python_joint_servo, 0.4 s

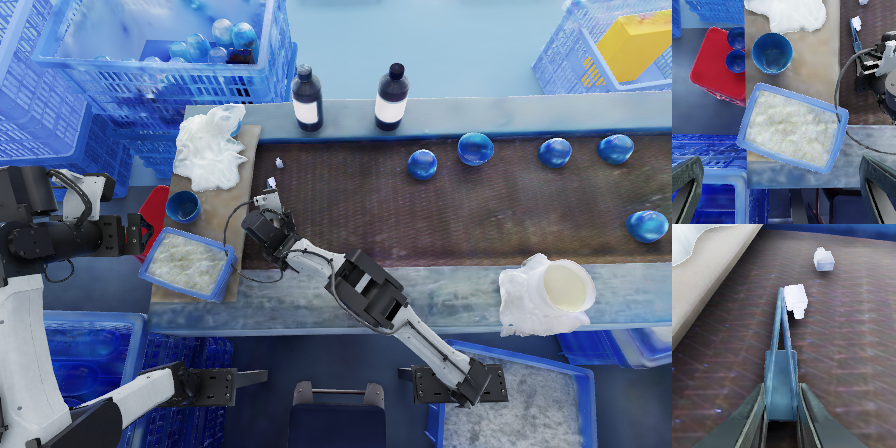R joints 52 153 110 3 32 24, 460 147 13, 82 20 -54, 24 -97 0, 22. L joints 12 78 98 -84 6 11, 277 354 336, 45 -1 -89, -1 -100 1, 98. Camera 48 -44 918, 37 1 -93, -1 -100 -2
right.servo_j([0.916, 2.670, 1.919, 0.060, 0.555, 0.413])
right.gripper.move(0.022)
left.servo_j([0.214, 1.361, 1.713, -1.471, 0.105, 0.199])
left.gripper.move(0.098)

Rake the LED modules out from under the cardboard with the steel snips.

right.servo_j([0.873, 2.547, 1.647, 0.426, 0.415, 0.210])
right.gripper.move(0.000)
